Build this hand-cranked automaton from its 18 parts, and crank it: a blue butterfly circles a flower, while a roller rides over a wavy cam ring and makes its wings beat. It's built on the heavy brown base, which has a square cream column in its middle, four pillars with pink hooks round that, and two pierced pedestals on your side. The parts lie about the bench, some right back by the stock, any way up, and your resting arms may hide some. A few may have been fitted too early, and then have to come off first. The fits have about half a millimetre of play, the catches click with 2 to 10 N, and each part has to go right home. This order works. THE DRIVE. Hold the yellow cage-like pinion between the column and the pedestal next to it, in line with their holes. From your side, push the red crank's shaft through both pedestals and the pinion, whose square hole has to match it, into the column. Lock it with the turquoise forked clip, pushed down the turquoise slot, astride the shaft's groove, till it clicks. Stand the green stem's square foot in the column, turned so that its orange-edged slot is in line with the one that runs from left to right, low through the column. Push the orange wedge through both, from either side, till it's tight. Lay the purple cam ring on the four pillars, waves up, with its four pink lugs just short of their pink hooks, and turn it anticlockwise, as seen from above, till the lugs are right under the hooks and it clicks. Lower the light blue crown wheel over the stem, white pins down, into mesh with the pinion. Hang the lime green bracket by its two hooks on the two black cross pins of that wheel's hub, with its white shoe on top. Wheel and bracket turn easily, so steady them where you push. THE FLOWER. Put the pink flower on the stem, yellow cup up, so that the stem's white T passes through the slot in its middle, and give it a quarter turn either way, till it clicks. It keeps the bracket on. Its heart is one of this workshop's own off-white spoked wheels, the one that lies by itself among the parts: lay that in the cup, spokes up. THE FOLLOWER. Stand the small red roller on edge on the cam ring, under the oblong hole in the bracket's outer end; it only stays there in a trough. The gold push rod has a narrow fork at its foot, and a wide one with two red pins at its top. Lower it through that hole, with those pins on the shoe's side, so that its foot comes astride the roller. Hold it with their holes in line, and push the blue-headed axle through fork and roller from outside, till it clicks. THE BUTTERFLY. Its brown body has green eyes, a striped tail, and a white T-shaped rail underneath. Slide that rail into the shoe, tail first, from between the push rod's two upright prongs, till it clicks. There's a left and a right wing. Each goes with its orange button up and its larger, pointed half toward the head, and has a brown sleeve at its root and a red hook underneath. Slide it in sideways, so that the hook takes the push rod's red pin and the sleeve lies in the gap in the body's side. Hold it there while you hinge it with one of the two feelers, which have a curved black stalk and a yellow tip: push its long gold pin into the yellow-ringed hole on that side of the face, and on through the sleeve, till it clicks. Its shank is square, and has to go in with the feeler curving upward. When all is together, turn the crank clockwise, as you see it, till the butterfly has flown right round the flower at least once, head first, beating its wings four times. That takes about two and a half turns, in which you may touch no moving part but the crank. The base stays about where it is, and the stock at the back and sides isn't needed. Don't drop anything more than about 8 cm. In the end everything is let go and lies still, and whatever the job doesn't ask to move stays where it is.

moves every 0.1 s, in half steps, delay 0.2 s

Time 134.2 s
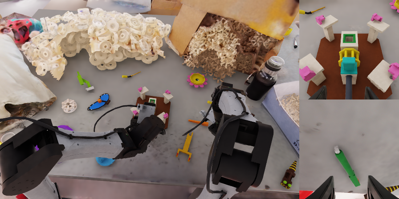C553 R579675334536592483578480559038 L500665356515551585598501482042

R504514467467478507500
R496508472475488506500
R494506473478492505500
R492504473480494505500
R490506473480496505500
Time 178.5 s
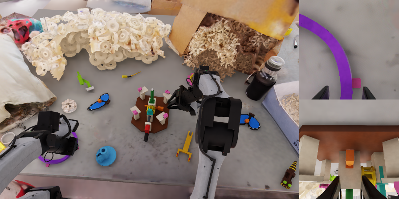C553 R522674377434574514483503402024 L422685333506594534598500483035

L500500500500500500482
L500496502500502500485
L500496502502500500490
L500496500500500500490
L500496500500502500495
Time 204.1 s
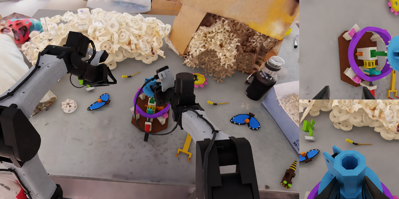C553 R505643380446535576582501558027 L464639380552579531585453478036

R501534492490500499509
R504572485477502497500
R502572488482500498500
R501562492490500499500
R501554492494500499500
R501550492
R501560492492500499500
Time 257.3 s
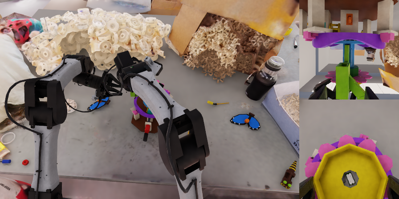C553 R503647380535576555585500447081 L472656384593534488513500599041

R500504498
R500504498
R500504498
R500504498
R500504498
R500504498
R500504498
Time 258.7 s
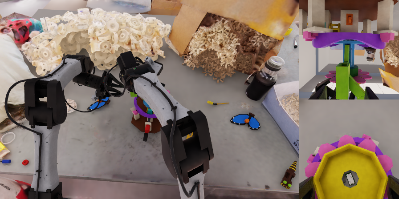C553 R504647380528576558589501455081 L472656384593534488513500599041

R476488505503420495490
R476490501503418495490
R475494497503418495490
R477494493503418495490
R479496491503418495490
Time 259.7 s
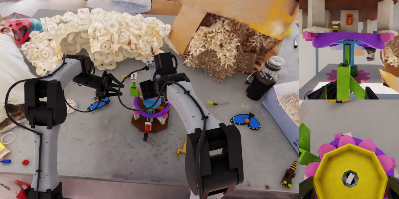C553 R504647380473576559592502539081 L472656384593534488513500599041

R486506474494420497490
R488508471492422497490
R490506471492424499490
R493504479494438499490
R494504485496448499490
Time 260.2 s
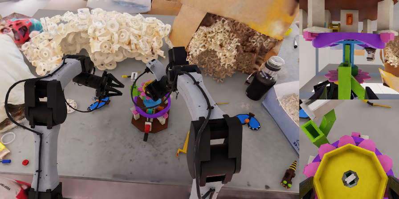C553 R504647380453576545570501572081 L472656384593534488512500599041

R497502492498470498490
R498500500498486498490
R499498504499502496490
R497496508499514496490
R495498505499512496490
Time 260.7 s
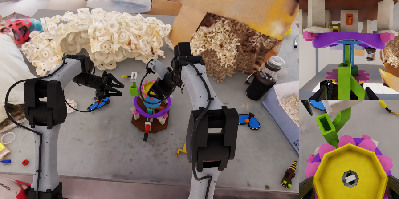C553 R505647380442575531549501587081 L472656384593534488513500599041

R494498499499510496490
R498498500501506494490
R498498500501504494490
R498500500501504494490
R498500500501504494490
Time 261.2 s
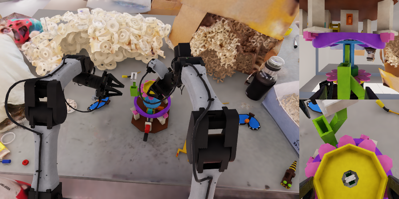C553 R505647380442575533552503585081 L472656384593534488513500599041

R498500500501502492514 L500500500500500500540
R498498500501502492513 L500500500500500502540
R498498498501502494510 L500500500500500502529
R495494497 L500500500500500500508
R494492497 L500500500500500500505
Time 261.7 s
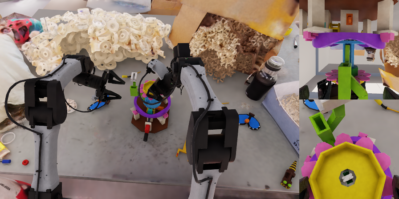C553 R505648381445576534554501584093 L472656384593534488513500599083

R496490499
R496490499
R496490499
R496490499 L485514494498502516500
R496490499 L468528488494504533500
R498490498 L436538487494506559500
R500490500 L408542490495506577500
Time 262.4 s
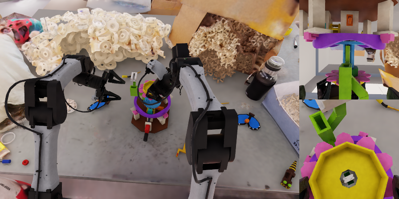C553 R505649380446577534554501584093 L472657384593536488513501599089

R503488492498498502500 L382546496496504591500
R508486483496496501500 L368554496494500600500
R517472475496496503500 L362556497494498604500
R522454473499494504500 L363552501496496605500
R530442484505496503500 L362548509503492607500
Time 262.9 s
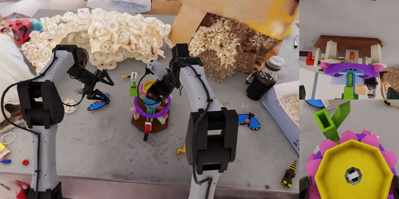C553 R505648378446578532554503584093 L456661385568572488513504599089

R538438495508500503500 L361544519509490606500
R526458500508500501500 L360536521513488607500
R514480500 L360524525519488606500
R504494499 L364516523523488606500
L366508526525488606500
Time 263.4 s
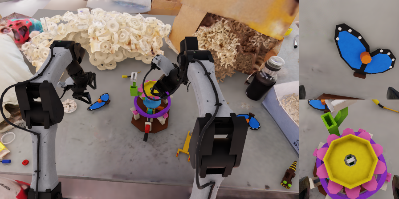C553 R510639376446577534555501584093 L434669387518598492506507600089

R502498502 L374506523524488598500
R501496504 L384504522524490590500
R501496504 L412506508513494567500
R501496504 L439502500506498546500
L463492507506500529500
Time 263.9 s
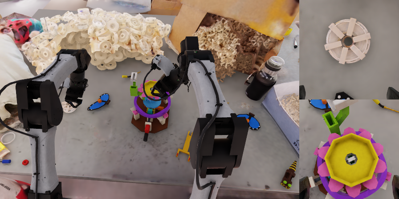C553 R510639376446577534554501584093 L415675386466594497499503600089

R502504502 L475490506505500522500
R502506502 L481488507504500518500
R500506502 L483488506504500516500
R500506500 L485488506504500514500
R500506500 L487488506504500514500
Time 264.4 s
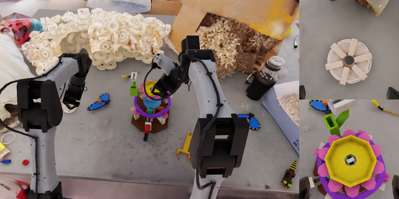C553 R510638376445576534553500585093 L411676386457590498499502600089

R500506500 L488490504504500512500
R500506500 L490492503503500508500
R500504500 L494494503
R500504500 L496496501
R500506500
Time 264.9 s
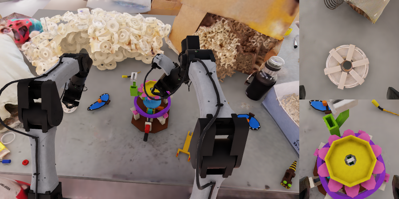C553 R510638376445576534553500585093 L409675386452588499499500600089

R500504500
R500504500
R500504500
R500504500
R500504500
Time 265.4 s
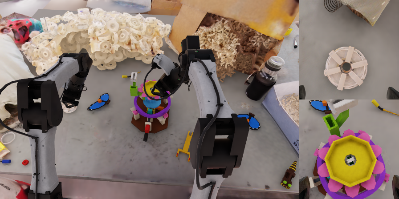C553 R510638376445576534553500585093 L409674386451587500499499600089

R500504500
R500504500
R500504500
R500504500
R500504500
R500504500
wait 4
L493516507502502500500
L484528512502504500500
L486524512
L482524513
L481528509
L482532504
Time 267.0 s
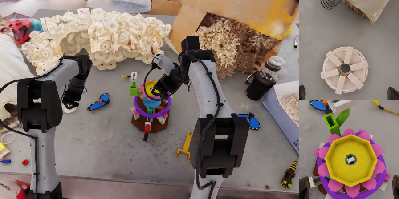C553 R510638376445576534553501585093 L408677387451587501500499600089

L482528504
L485524506
L486524504
L488524500498500500500
L487524496
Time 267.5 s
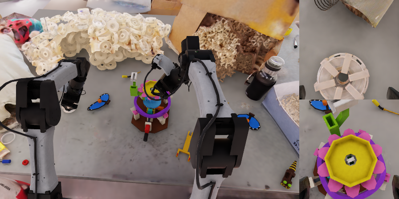C553 R510639376445576534553501585093 L406681387451587502500498600089

L490520497496498501500
L492516497
L492510501
L494510501
L494510501
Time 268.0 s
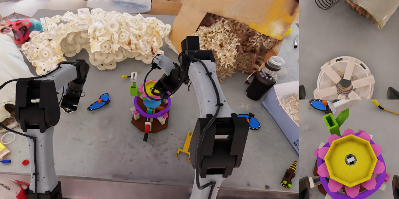C553 R510639376445576534553501585093 L405683386451587501499499600089

L494510501
L494510501
L496510503
L498510502
L500510500
L500510498
L500506498
hold
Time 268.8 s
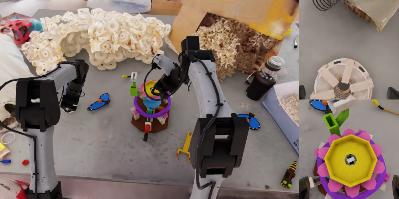C553 R510639376445576534553501585093 L404684387451587501499499600089

hold
hold
L500498500500502500491
L500498500500502500491
L500498500500500500482
L500498500500500500482
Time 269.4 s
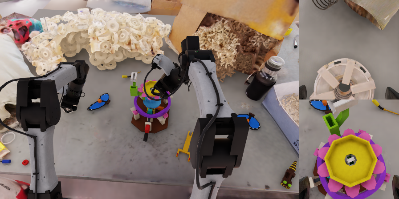C553 R510639376445576534553501585093 L404685387451587500499500600083

L500498500500500500482
L500498500500500500482
L500498500502500500482
L500498500502500500491
L500498500502500500491
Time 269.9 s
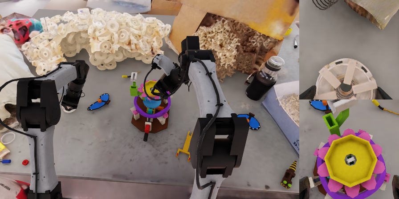C553 R510639376445576534553501585093 L404685386451587500500500600063

L500498500502500500491
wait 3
R516502496493504507500 L501488494498500500490
R533504491487508512500 L500478486494502499490
R573504490481516523500 L518454485492512497490
R604504490476524530500 L538428483491524493490
R622500491474530534500 L572400478492544489490
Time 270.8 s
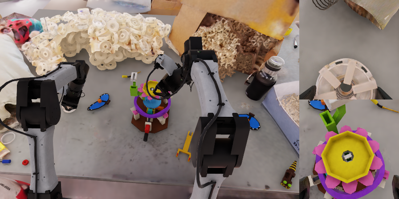C553 R514639376444576534556504583093 L404685386451587499500501600063

R624492495479532535500 L598376478498562484490
R594484497488524528500 L623366469498578484490
R568480497493518523500 L629374458494586485490
R528480496496508515500 L629386454490590489490
R499480496498500512500 L627394452491592491490
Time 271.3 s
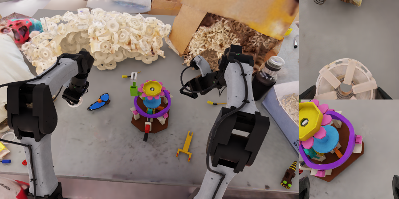C553 R541643377441571538571523566093 L419666383459590512531501595063

R487480494499498508500 L626396450491594495490
R487482494499498506500 L627388452495594495490
R489482495 L627378456501594494490
R489482495 L625372457505594495490
R489484495 L626374459507594495490
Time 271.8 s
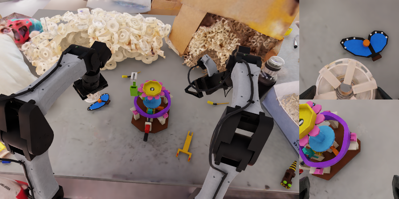C553 R544642377440570539572527564093 L444647374475593528579503562063

R492492497 L626376460510594497490
R494496497 L632394476514592496490
R496498499 L636414489518588496490
L648470522520582497490
L660512547522576497490
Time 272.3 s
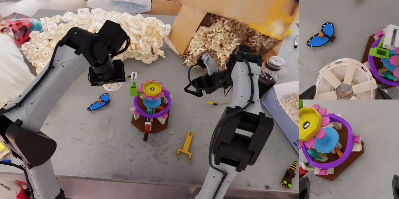C553 R543641377438568538571529564093 L469622369501589545600495508063

L660548561522570497490
L661556569524564495490
L633554560523552493490
L610554549519540491490
L571544533513524492490
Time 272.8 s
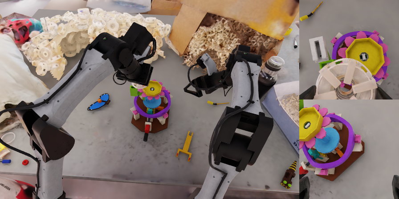C553 R543641377438568538571529564093 L494628374520586547593498464063

L548530524511512490490
L531522518509506493490
L518518514507502495490
L518498514509502493490
L520484513509502493490
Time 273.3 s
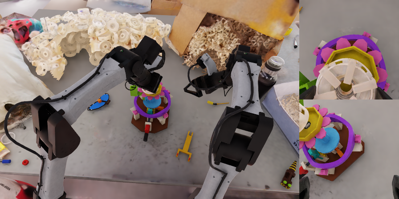C553 R543641377438568538571529564093 L501640378523586545589501454063

L518480512509502493490
L517480510509502493490
L517480510509500493490
L517480510509500493490
L515482508507500493490
